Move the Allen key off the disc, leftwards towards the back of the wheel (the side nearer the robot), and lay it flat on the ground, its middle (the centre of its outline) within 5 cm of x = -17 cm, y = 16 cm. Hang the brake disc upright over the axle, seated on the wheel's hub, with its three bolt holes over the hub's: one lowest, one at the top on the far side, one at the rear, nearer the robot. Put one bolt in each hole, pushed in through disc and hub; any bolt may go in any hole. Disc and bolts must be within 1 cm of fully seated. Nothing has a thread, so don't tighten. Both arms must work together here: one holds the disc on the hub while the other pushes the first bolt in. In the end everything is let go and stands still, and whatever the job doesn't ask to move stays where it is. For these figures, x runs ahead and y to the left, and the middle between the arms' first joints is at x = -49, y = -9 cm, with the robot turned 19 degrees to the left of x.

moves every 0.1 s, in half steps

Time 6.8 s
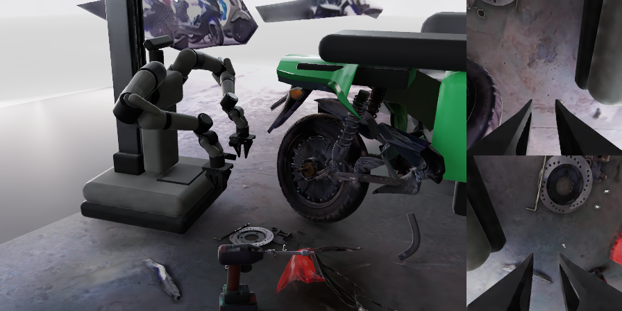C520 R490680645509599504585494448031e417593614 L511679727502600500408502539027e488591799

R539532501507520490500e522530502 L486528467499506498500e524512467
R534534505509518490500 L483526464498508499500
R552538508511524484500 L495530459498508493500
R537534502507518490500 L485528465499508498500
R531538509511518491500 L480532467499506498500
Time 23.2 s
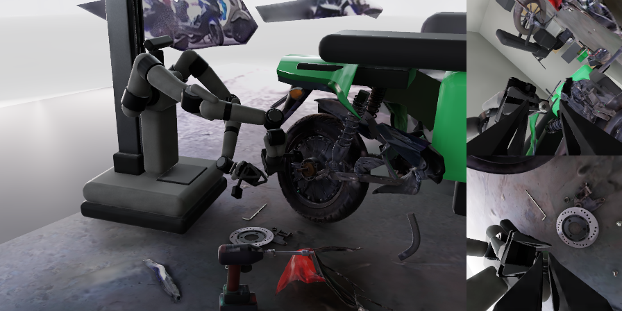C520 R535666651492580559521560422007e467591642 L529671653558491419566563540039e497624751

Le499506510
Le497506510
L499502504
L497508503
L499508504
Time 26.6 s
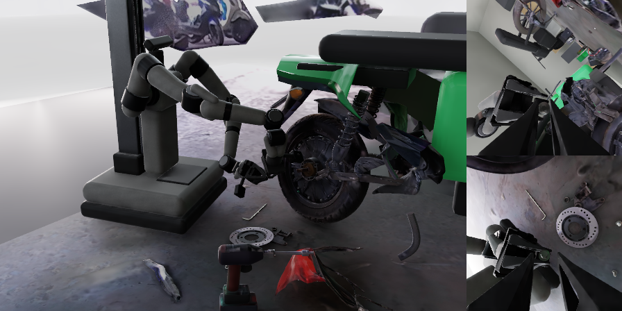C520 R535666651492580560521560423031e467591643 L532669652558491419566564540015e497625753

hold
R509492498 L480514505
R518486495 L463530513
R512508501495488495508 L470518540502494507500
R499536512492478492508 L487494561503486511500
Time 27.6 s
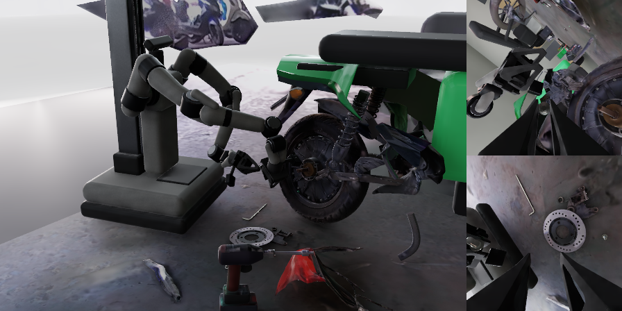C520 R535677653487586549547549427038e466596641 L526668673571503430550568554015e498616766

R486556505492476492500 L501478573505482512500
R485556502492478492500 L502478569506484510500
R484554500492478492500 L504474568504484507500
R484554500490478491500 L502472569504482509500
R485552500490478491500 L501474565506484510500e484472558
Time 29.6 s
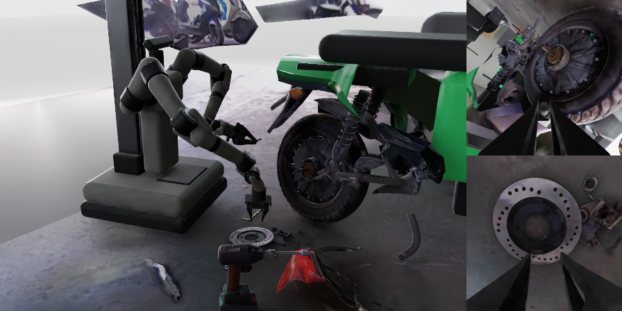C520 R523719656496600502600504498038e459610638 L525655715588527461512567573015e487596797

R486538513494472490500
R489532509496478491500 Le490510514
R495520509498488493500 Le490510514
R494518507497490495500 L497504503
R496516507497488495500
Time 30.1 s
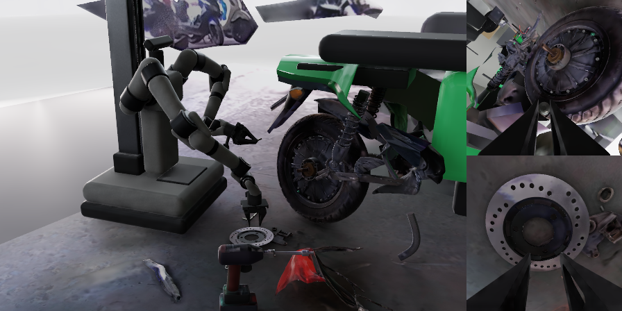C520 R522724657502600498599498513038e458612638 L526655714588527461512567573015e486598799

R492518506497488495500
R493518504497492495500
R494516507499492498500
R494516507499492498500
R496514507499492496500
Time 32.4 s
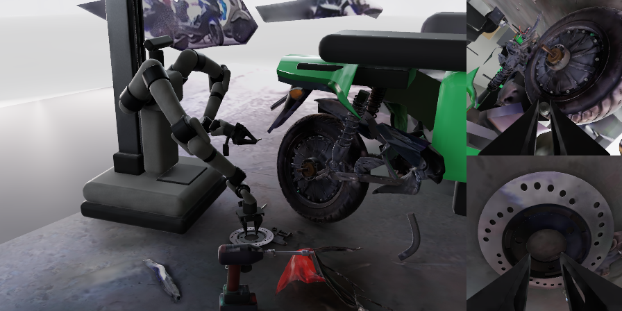C520 R519733657505600495597496524039e458618641 L525655714588527461512567573015e485598799

R501508504
R501508502
R504508501
R504508501
R503508503
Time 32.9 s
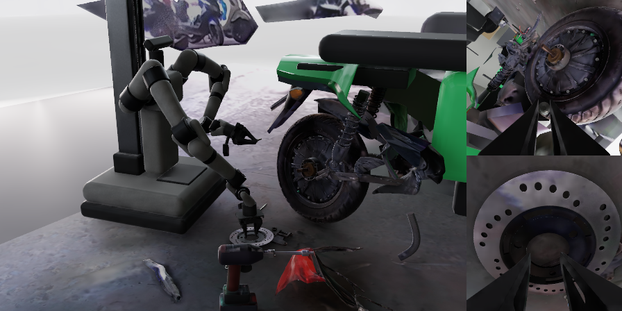C520 R518736657505600495597496524039e458620642 L525655714588527461512567573015e485598799

R503508503
R505504504
R503502503
R503498503
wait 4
R504500501
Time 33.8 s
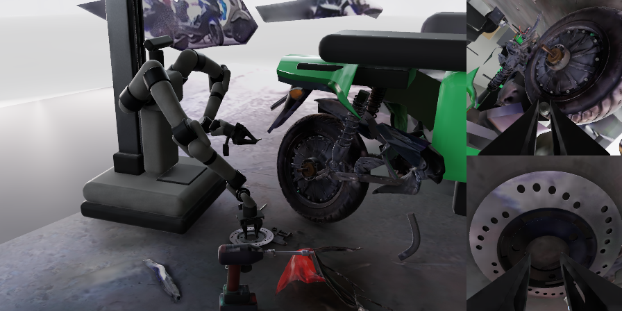C520 R519737657506600495597496524039e459621643 L525655714588527461512567573015e485598799

R506500502
R506502502500500500505
R502506501500500500505
R498508499499500502505
R498508501
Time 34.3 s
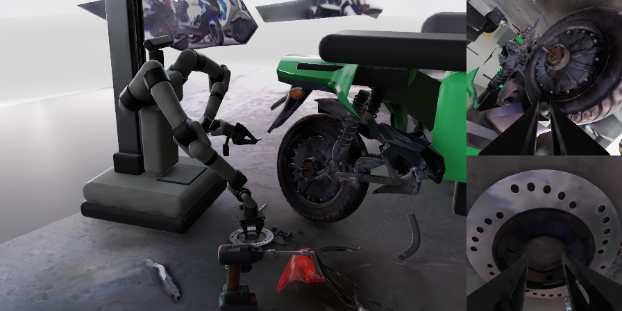C520 R520738658506600495597495523044e459621644 L525655714588527461512567573015e485598799

R499504502500500500505
hold
R500502500500500500507
R500500500500500500506
R500500500500500500509
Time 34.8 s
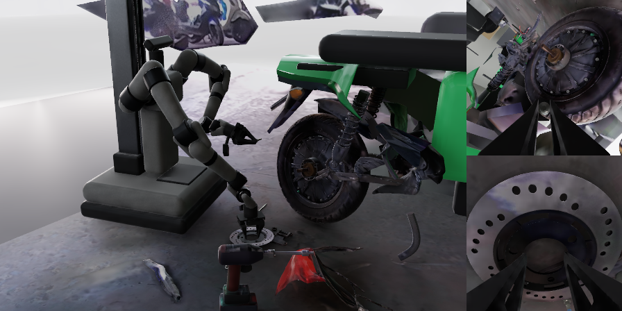C520 R519738658506600495597496523049e459622644 L525655714588527461512567573015e485598799

R500500500500500500509
R500500500500500500509
R500500500500500500509
R500500500500500500509
R500500500500500500518
R500500500500500500518
R500500500500500500518
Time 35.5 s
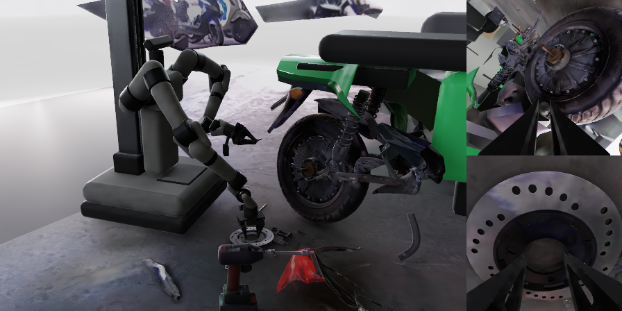C520 R519738658506600495597496523049e459622644 L525655714588527461512567573015e485598799

R500500500500500500518
R500500500500500500518
R500496500500500500518
R500492500500500500518
R501486498500500500513
R499482504502500501513
R502472494500500500518
R508460486496502499518
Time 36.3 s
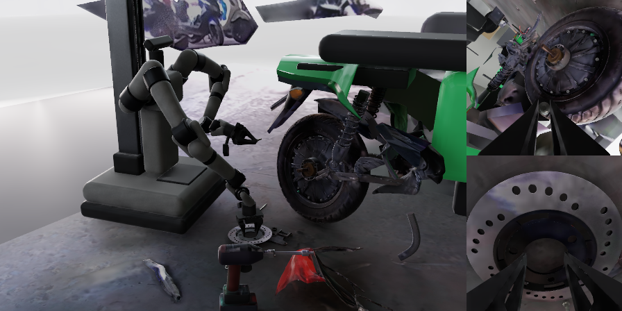C520 R518736661505600497597495525049e458620642 L525655714588527461512567573015e485598799

R509468484496502499518
R508482488498502501518
R502492492499502502518
R502494494499502502518
R502494492500502500518
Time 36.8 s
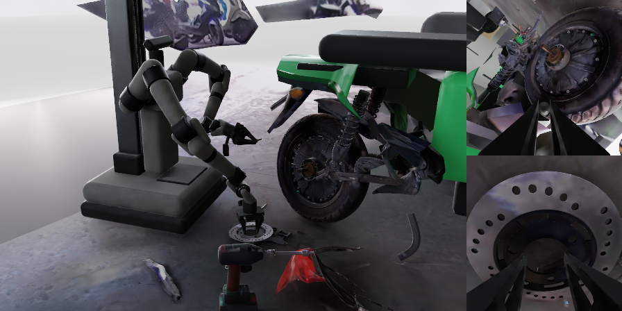C520 R519734660506600496597496525049e458618641 L525655714588527461512567573015e485598799

R504494493500502500518
R504494493498502499518
R504494495498500499518
R501496498500500500518
R500500500500500500518
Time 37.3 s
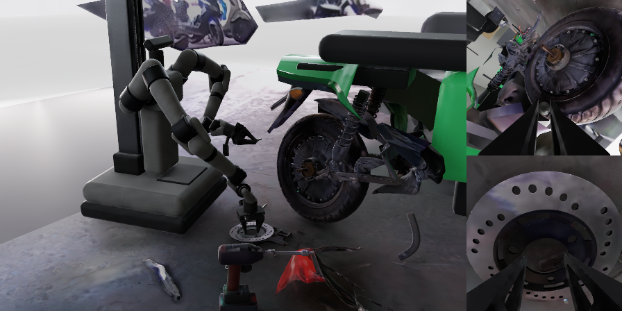C520 R519733659506600496597495524049e458618641 L525655714588527461512567573015e485598799

R498500501500500500518
R499500502500500500518
R499500502500500500518
R500500500500500500518
R500500500500500500518
R500484500500500500518
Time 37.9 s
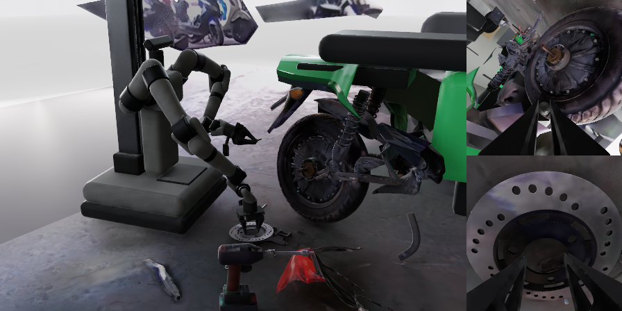C520 R519733659505600496597496524049e458617640 L525655714588527461512567573015e485598799

R500468500500500500518
R507448498502502499518
R512434495505506497518
R518440497512512495518
R523450498521516493518
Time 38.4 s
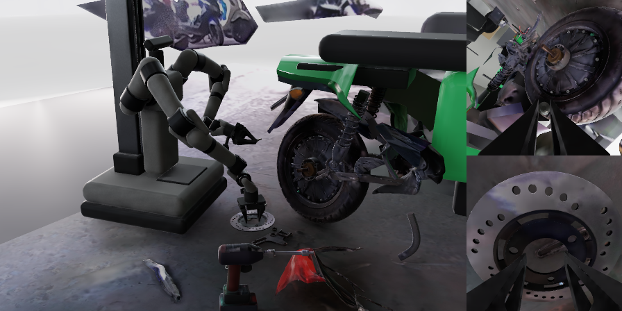C520 R520720660506600503598493518049e456610635 L525655714588527461512567573015e485598799

R528458504527518491518
R531460509530520488518
R533462515531520486518
R528466518533520486518
R526468518534520489518
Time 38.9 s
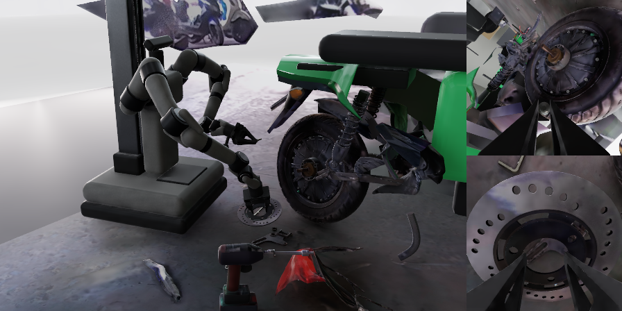C520 R528711663518595526598483496049e451608630 L525655714588527461512567573015e485598799

R527466516532522488518
R531464517532522488518
R531462521533520486518
R532462519533520486518
R531460517533520486518
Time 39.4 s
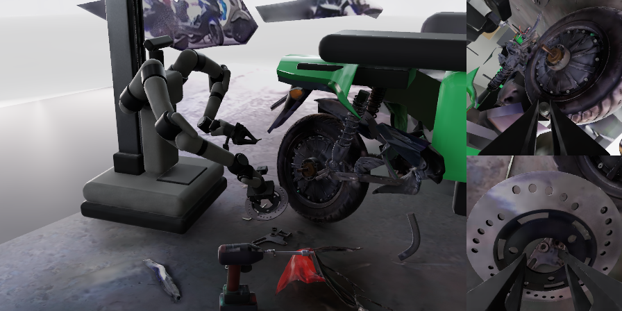C520 R535702666532583546594479472049e447611627 L525655714588527461512567573015e485598799

R533460517533522486518
R532460519535522487518
R534458526535520487518
R536456529533520486518
R539454532533522484518
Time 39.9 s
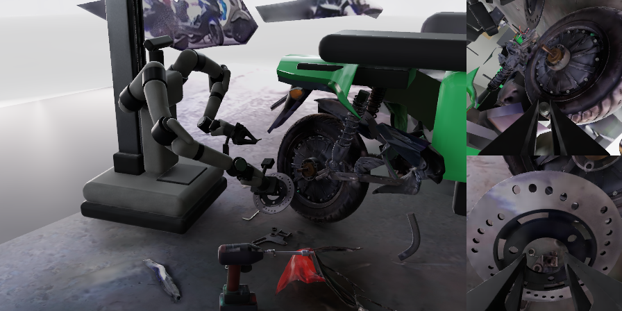C520 R542693670549565558584482449049e444615626 L525655714588527461512567573015e485598799

R540452534535522485518
R540454534535522487518
R542452536533522484518
R542446545536520483518e496542513
R542444545536520483518
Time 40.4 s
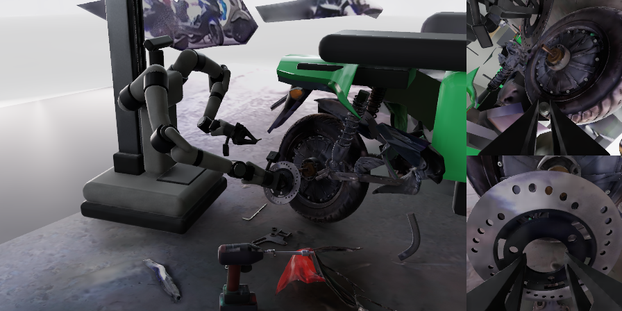C520 R551684676566544561570492430049e443623627 L525655714588527461512567573015e485598799

R543446541535522485518
R541448540535522485518
R527458530524512488518
R513470520511502491518
R509480507504500493518
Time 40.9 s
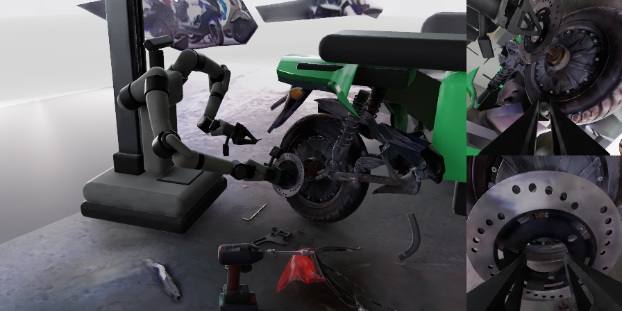C520 R556679681575530559562501422049e443628630 L525655714588527461512567573015e485598799

R507482504504500493518
R507482504504502495518
R507484504504502495518
R505486505504500495518
R505488505503500497518
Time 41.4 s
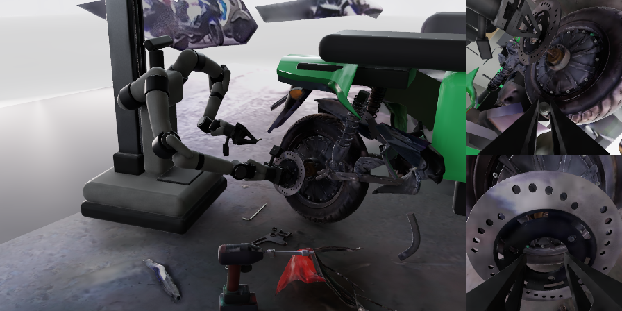C520 R557677681575528559562500421049e443629631 L525655714588527461512567573015e485598799

R503494505501500498518
R501498504500500500518
R502498501500500500518
R500500500500500500518
R500500500500500500518
R500500500500500500518
R516496511502500499518
R531492523503502497518
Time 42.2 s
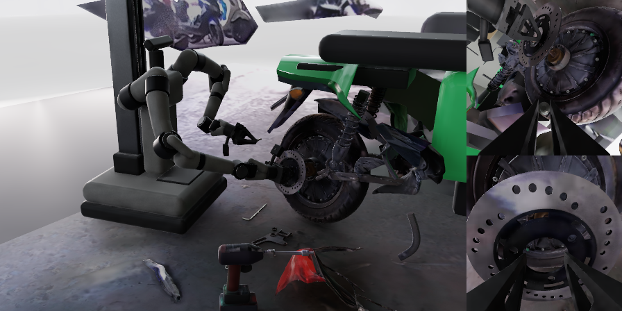C520 R559676683576526559561501421049e444629632 L525655714588527461512567573015e485598799

R540496530503500497518
R535506530500500500518
R536514529498500501518
R535514530498498499518
R525504523500498500518
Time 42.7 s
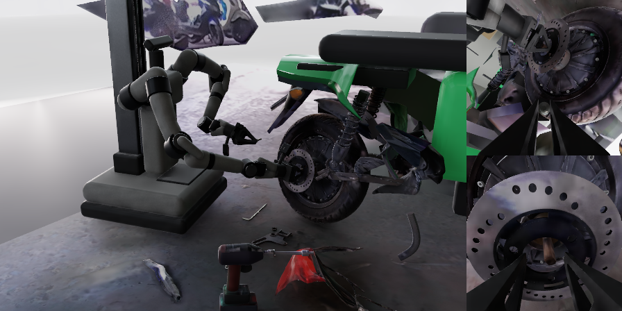C520 R569677689577525558560501420049e452632640 L525655714588527461512567573015e485598799

R521500522500498500518
R522506517498498499518
R522506512498498499518
R512500510500496500518
R512496510500496500518
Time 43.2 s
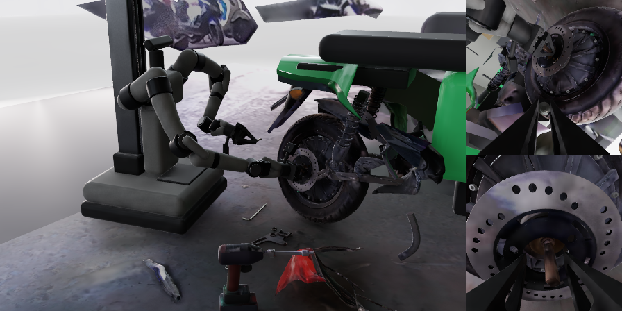C520 R573678693577525559560502420049e456633645 L525655714588527461512567573015e485598799

R513498504498498499518
R514498502496498499518
R511498505498498499518
R511498505498498499518
R509498507498496499518
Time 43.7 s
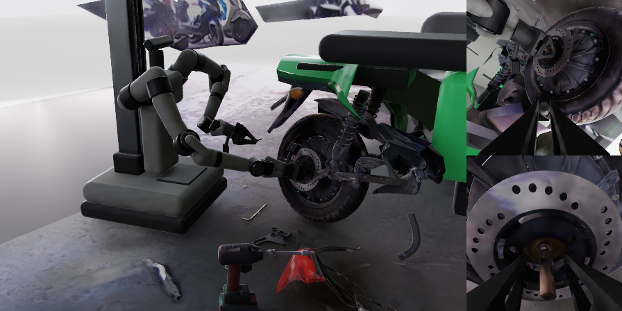C520 R576678693577525558560502420049e458633647 L525655714588527461512567573015e485598799

R509500507498496499518
R507500506499498498518
R505498505499498498518
R501498504499498498518
R499500502498498499518
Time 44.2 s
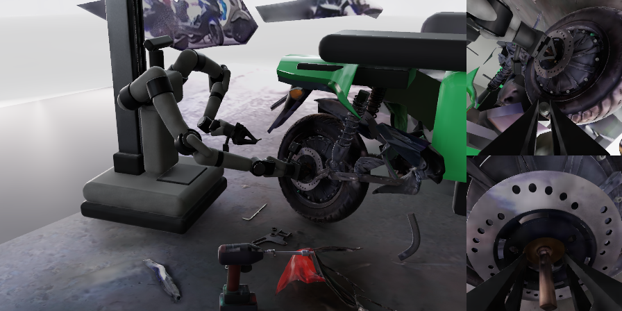C520 R577678694577525559560501420049e460633649 L525655714588527461512567573015e485598799

R498500499498498499518
R500500500498498499518
R501500504498496501518
R504500507497496503518
R504498507498496501518
R504498509500498500518
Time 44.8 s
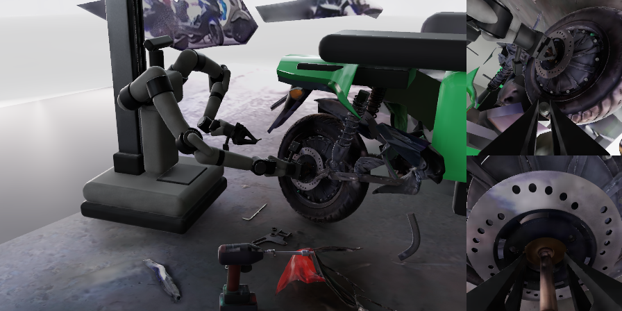C520 R578678695575526560562501422049e461632649 L525655714588527461512567573015e485598799

R505500505500500500518
R507500504500500500518
R505500504500500500518
R503498503500500500518
R503498503500500500518
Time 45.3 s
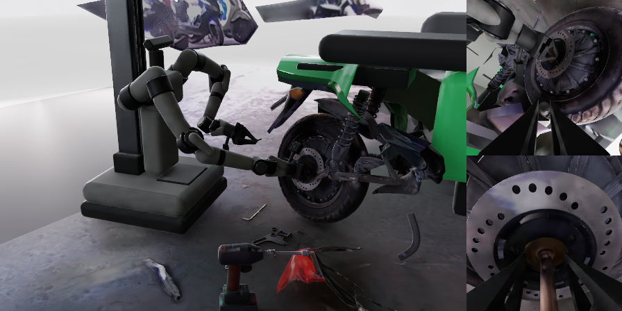C520 R578678695575527560562501421049e461632651 L525655714588527461512567573015e485598799

R501498502500500500518
R502498501500500500518
R502498501500500500518
R502500501498500499518
R502502501499498498518
R502504501499500498518
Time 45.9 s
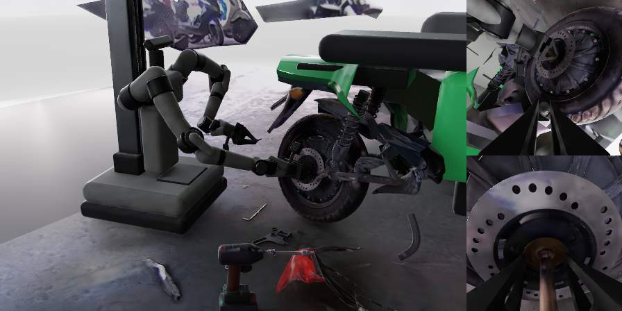C520 R579679695575527560563499422049e462632651 L525655714588527461512567573015e485598799

R500508500500500500518
R499506502502500501518
R499506502501502502518
R499506502501502502518
R499506502499502502518
R499506502499502502518
R499506502501502502518
R499506502501502502518
R499506502499502502518
R499506502499502502518
R499506502499502502518
R499506502501502502518
R499506502501502502518
R499506502499502502518
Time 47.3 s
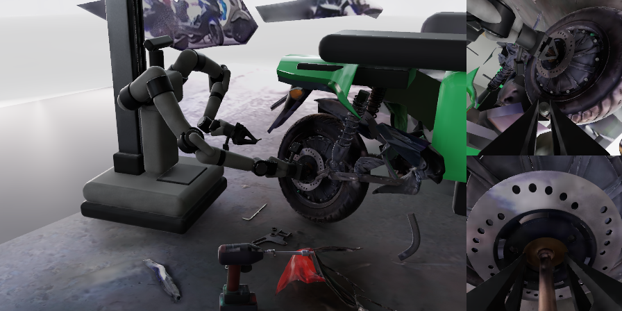C520 R579679695575526561563499423049e462632651 L525655714588527461512567573015e485598799

R499506502499502502485
R499506502499502502485
R499506504501500502489
R494510507
R496510505
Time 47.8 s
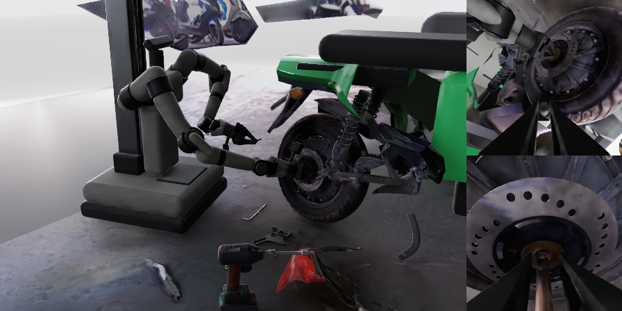C520 R579678695576526560562499422035e462632651 L525655714588527461512567573015e486599799

R500500500500500500500
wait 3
R489498495 L519516483487494503500
R481496486 L539530465476488506500
R481506480 L528532466478490504500
R474514472492502512500 L522536467478490504500
R469510462486504519500 L536538460474486505500
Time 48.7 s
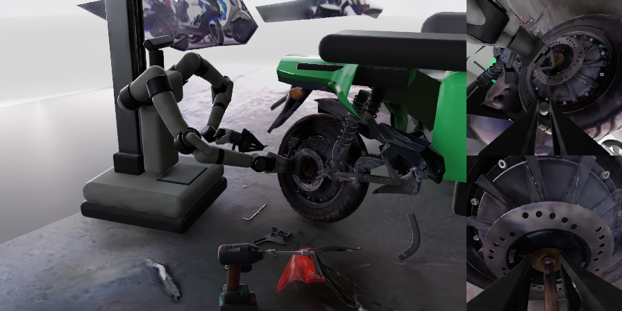C520 R576673695575526561563500423035e460630647 L534660707591522465504579561015e488612793

R477506464486502515500 L530532467478488504500e491580481
R489506466497504518500 L522534465478490506500e481582480
R491512473507504527500 L529544462475488508500
R491510479507502521500 L522536465479492507500
R493502479507502521500 L521536462478492504500
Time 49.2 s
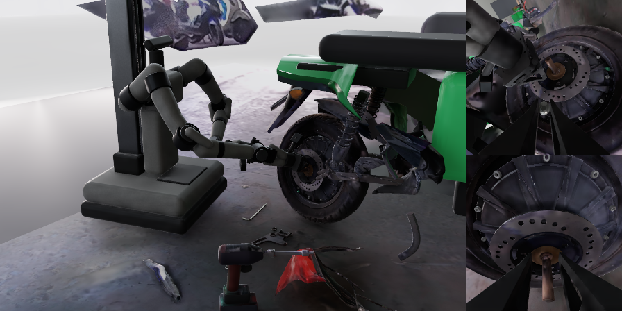C520 R575670693571535561562510422035e459625642 L543667699594518470496590543015e485632785

R491504479511502528500 L534542460474488505500
R493504479509502521500 L524536465479490507500
R495506480507504521466 L519536462478490506500
R491516487509502527466 L535540458474486505500e459574437
R495514486507502521481 L527534464478490506500
